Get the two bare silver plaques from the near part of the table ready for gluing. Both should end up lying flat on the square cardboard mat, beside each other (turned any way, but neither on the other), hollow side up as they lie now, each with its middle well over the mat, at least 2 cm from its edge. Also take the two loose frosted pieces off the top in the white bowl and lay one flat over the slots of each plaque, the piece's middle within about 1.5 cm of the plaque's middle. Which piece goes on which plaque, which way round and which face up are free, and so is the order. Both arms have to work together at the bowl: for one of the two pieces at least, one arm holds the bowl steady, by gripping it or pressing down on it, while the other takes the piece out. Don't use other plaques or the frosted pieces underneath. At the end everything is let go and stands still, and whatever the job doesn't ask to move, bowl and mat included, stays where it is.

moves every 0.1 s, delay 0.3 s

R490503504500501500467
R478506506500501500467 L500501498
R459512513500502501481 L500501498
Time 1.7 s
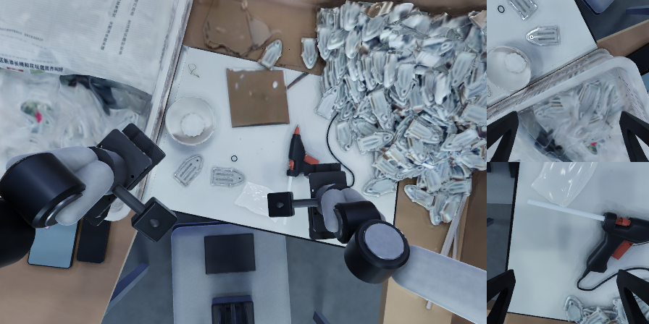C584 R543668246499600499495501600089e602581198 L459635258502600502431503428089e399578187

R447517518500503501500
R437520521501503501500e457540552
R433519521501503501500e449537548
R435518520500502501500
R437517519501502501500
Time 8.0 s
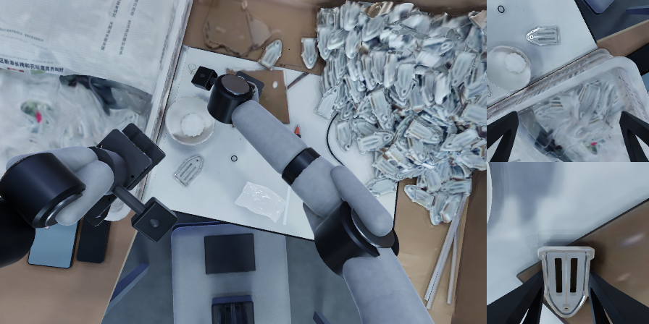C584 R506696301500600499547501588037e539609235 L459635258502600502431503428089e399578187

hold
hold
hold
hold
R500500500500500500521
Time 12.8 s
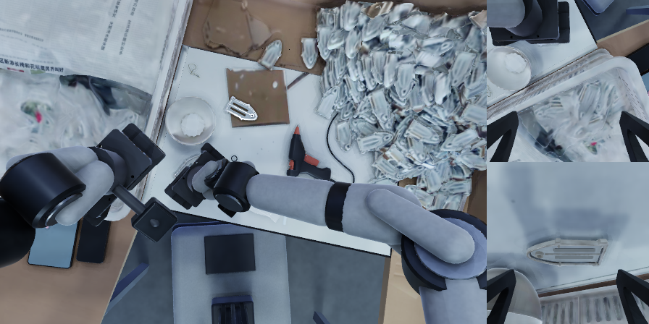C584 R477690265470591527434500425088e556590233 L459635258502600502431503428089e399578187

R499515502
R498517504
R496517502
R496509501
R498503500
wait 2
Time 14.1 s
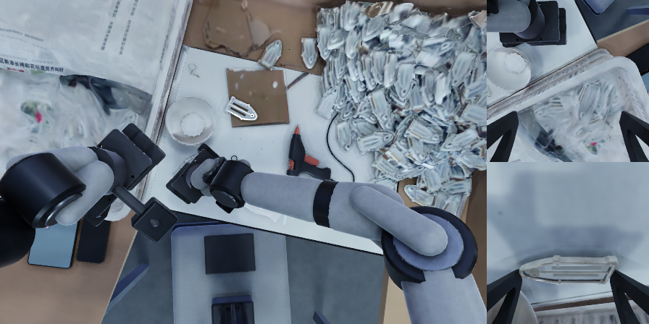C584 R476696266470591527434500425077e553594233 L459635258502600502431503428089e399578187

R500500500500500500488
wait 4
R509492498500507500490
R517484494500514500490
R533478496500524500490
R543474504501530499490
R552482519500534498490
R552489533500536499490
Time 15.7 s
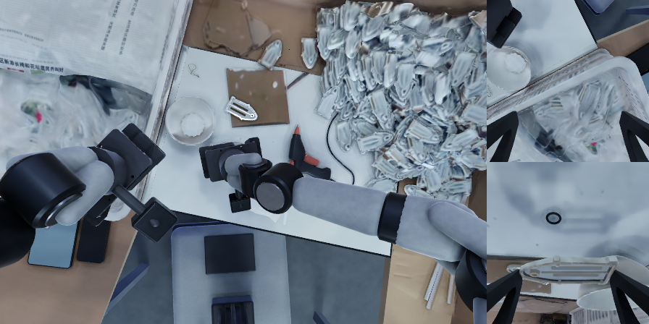C584 R502685278494591541401498489077e571588227 L459635258502600502431503428089e399578187

R548502532498533499490
R531509523498525500490
R517514519499519500490
R496521508498509500490
R485526502497503500490
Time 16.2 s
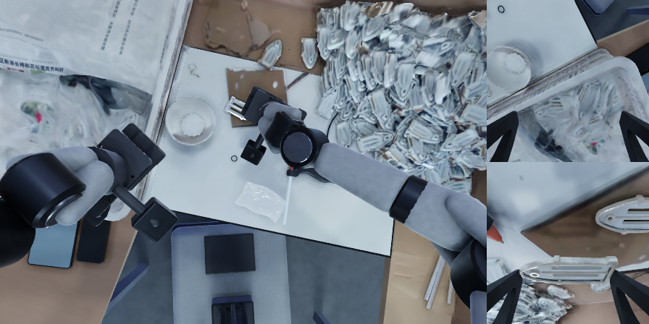C584 R528685300520591537414499551077e573593227 L459635258502600502431503428089e399578187

R486521499
R492515499
R498507499
R501502500
hold
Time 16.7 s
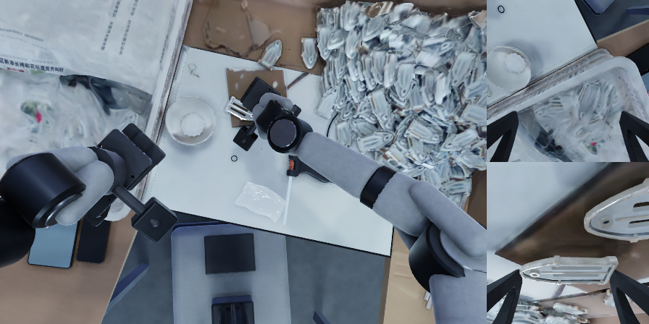C584 R527694304524591532421500561077e566601230 L459635258502600502431503428089e399578187

hold
R501500500500500500514
R501500500500500500513
R500500500500500500511
hold
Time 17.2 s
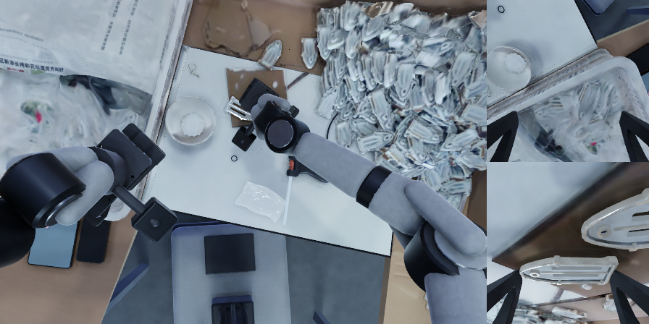C584 R526695304525591532421500561078e565602230 L459635258502600502431503428089e399578187

hold
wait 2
R499494498
R497488496
R498478496
R498469498 Le504488498
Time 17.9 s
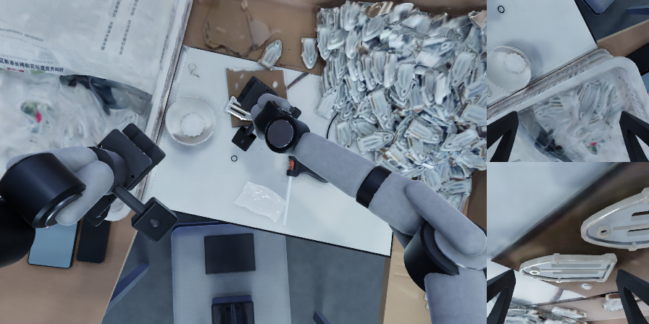C584 R527695304525591532421500561089e566601230 L459635258502600502431503428089e399578187

R498470490499498501500 L505506509500494500460e507495509
R497476480497495503500 L509508522501488501460
R492485462494490506500 L520519534501479500466
R489490452492487509500 L527531537499474500486
R485492443491485511500 L531537541498472499500e535527551
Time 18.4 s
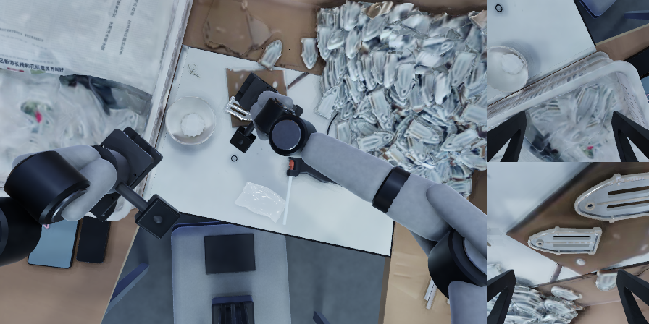C584 R525685303522592533420498560089e569595229 L459637258501600500433501426075e400576188

R485489443491485511500 L534536541498472499500e543518550
R484488442491485512500 L531530543500472501500
R483489442492485512500 L531527542502473501500
R485490445492485511500 L523535526500483501500
R485491448492486510500 L516538514499492501500e528512517
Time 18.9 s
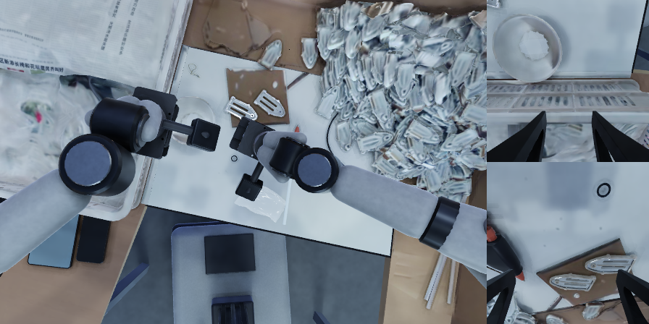C584 R518679275500598520408492538089e583586220 L469653281501600499481499402040e413592210

R489492464494491507500 L508541505499497501500e518509509
R491494474496494505500 L502540502
R495496488498497503500 L501532501
R498498493 L502531498
R499499498 L500518499
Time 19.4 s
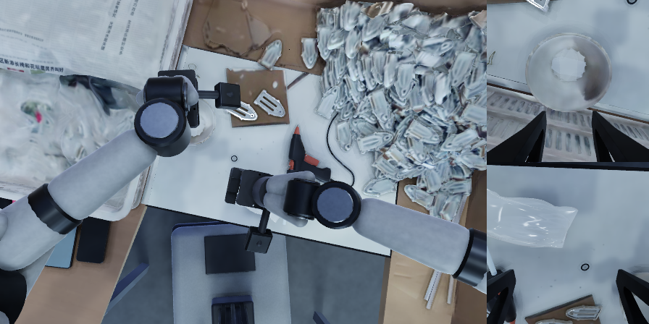C584 R512675252482598506404481519089e589580213 L476669292501600500505500400040e428600222

R499499498 L500507499
R499499498 L500502500
R499499498
R499499498 L499501501501502502500
R499500498 L499501501501502502500
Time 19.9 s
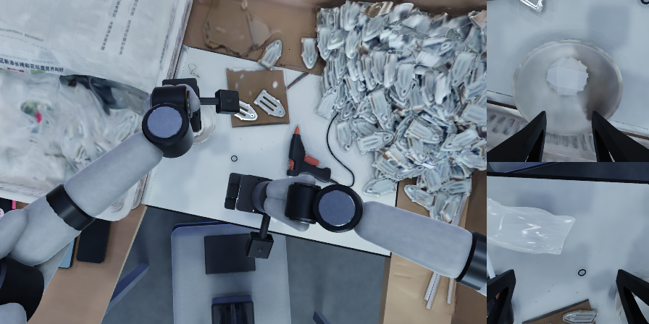C584 R511675250480598504404480518089e590580213 L477678292502600499506499400040e429606222

hold
hold
hold
hold
L503507500
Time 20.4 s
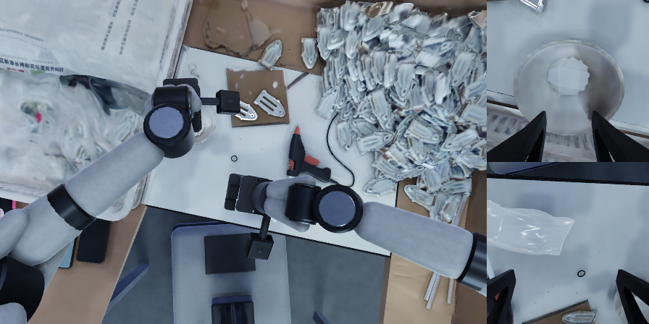C584 R511675249480598504404480518089e590580213 L477678292500600500505500400040e430605222

L506513500
L506521498
L503526496
L500527496
L500525497
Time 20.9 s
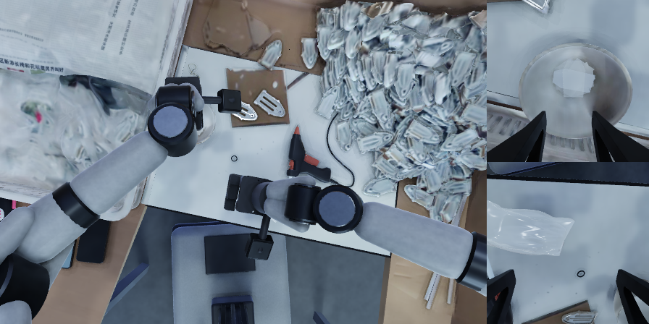C584 R511675249480598504404479518089e590580213 L477679293499600501504501400040e431606223

L502522498
L502520498
L501515498
L501512499
L500508501
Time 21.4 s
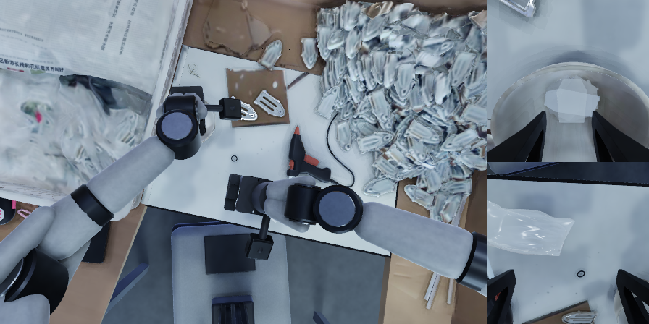C584 R511675249480598504404479518089e590580213 L478692293499600501504501400040e434612223

L501507500
L500504500500499500479
L500503500500499500479
L499503499499499499489
L499503499499499499495
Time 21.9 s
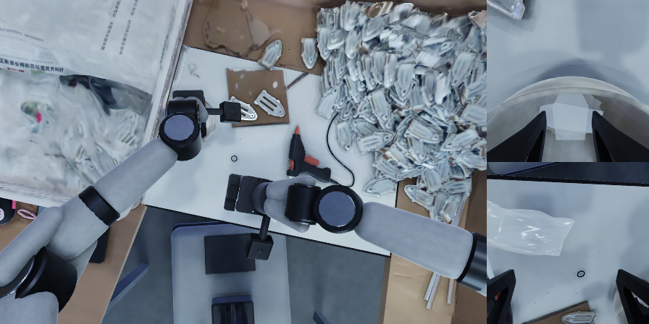C584 R511675249480598504404479518089e590580213 L478696293499600501503501400035e435615223

L499503498499499500495
L499503498499499500495
L499502498499499500505
L499502498
L499502498
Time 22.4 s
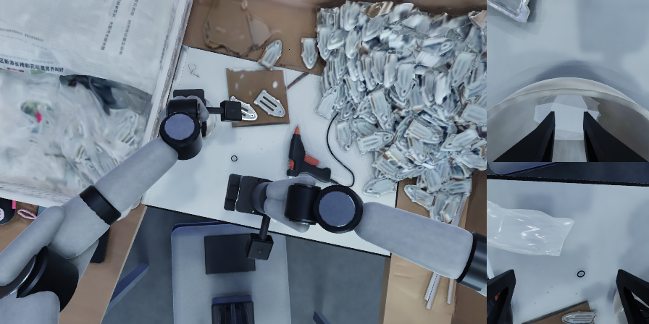C584 R511675249480598504404479518089e590580213 L478696293499600501504501400024e435615223

L499502498
L499502499
L499502499
L499501499
L499501498
L499495498
L501489498
L502479499
L501471502
L500458505
L500453505
L508459505503504500500
L516467505505508500500
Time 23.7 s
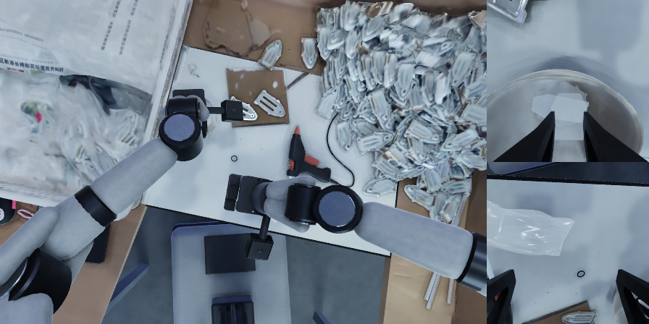C584 R511675249480598504404479518089e590580213 L479690291500600499505499400024e434612223

L534482504507515499500
L548492506509521499500
L559497508511524499500
L564497508511525498500
L563497509511525498500
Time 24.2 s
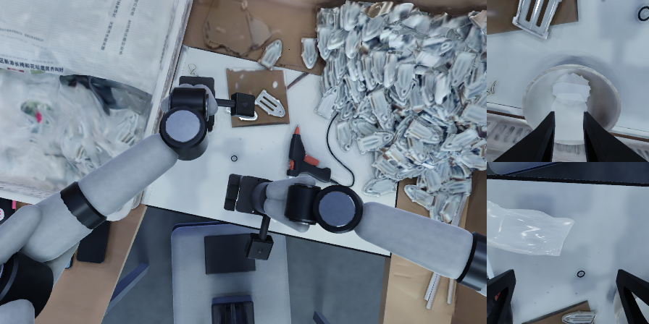C584 R511675249480598504404479518089e590580213 L486677294500600506492506400024e433605224

L561498509511525499500
L555498506510522499500
L547497505509519499500
L530504504506512499500
L517510502503506499500
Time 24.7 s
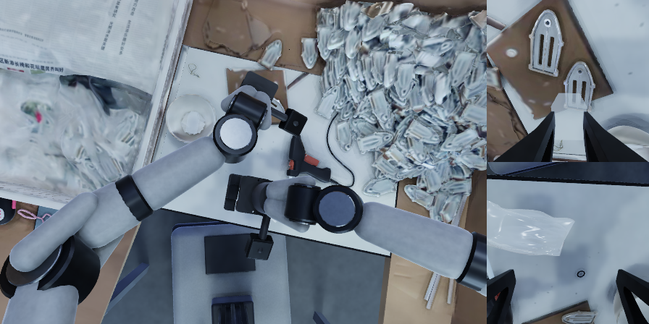C584 R511675249480598504404479518089e590580213 L514678299507597522453522414024e446608228

L508508500502503500500
L503501500
L504495501
L504494502
L503494502
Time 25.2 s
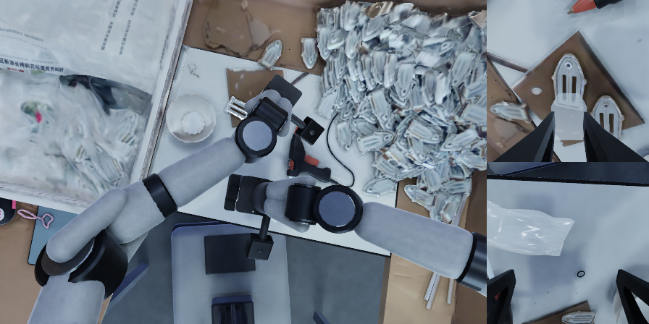C584 R511675249480598504404479518089e590580213 L524682300510596526442527423024e453611229

L504493502
L503495501
L503496501
L502497501
L501498500
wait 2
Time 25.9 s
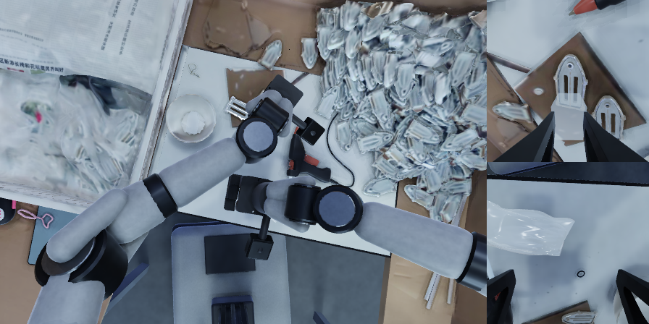C584 R511675249480598504404479518089e590580213 L524682301511596527442528424024e453611229

hold
hold
L498511503
L498521506
L498527507
L502528504
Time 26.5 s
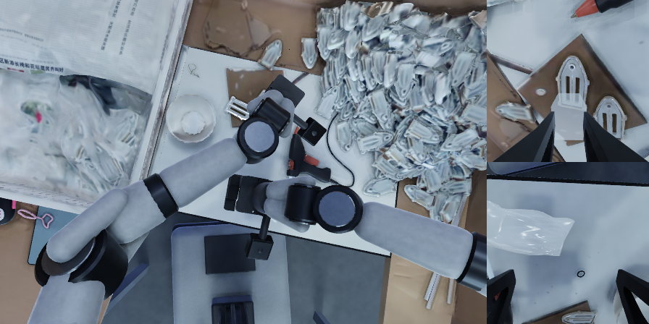C584 R511675249480598504404479518089e590580213 L525681300511596527441529424024e453611230

L505519504
L505513502
L504507501
L502503500
hold
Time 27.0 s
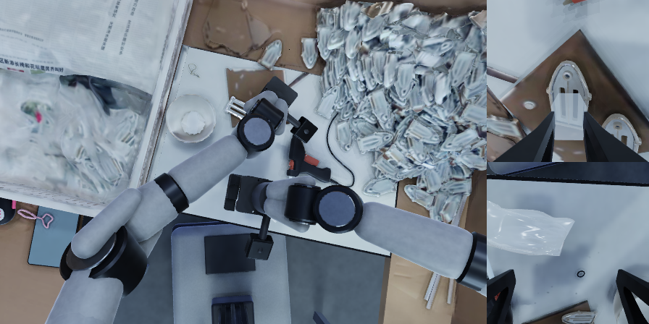C584 R511675249480598504404479518089e590580213 L524692304510595528440528425024e458614229

hold
hold
L500501500499499500517
L500501500499500500517
L500501500499500500511
hold
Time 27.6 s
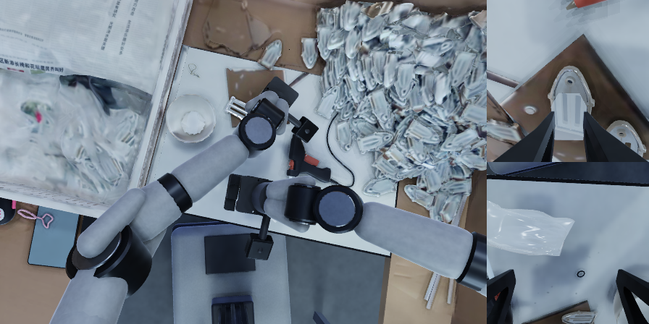C584 R511675249480598504404479518089e590580213 L525693304510595528441529425026e460615229

hold
hold
L499494498
L498487497
L500475498
L496469500
